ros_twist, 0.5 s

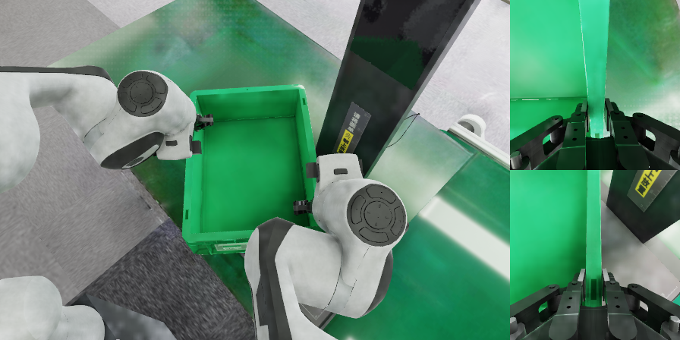R 568 40 212, 29 31 -91, 76 -65 2, 17. L 502 388 206, 34 32 -89, -75 66 -5, 17. Camera 276 -66 871, 33 35 -88, 72 -70 0

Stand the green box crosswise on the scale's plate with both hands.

right_twist: {linear: {x: 0.066, y: -0.072, z: -0.001}, angular: {x: 0.00, y: 0.01, z: 0.40}}
right_gripper: {position: 0.000}
left_twist: {linear: {x: -0.065, y: -0.122, z: 0.000}, angular: {x: 0.00, y: -0.01, z: 0.40}}
left_gripper: {position: 0.000}
